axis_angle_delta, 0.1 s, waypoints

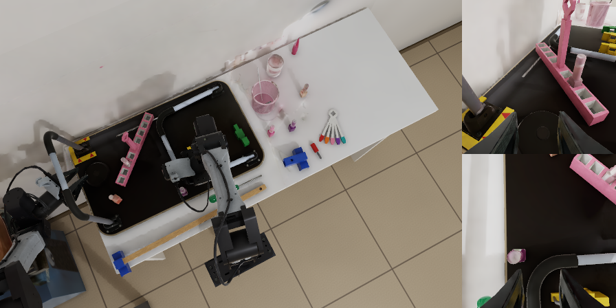R 288 -207 125, 9 57 -82, 100 -6 6, 32. L 441 74 99, 41 -87 -26, -91 -42 0, 36. Camera 15 -224 1249, 23 -12 -97, -45 -89 0

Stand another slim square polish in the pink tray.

right position: -2.1 -0.2 -0.7; rotation: 0.05 0.96 0.28 3.7; gripper: 3.2
left position: -0.1 0.0 0.0; rotation: -0.89 0.42 0.19 0.2; gripper: 3.6
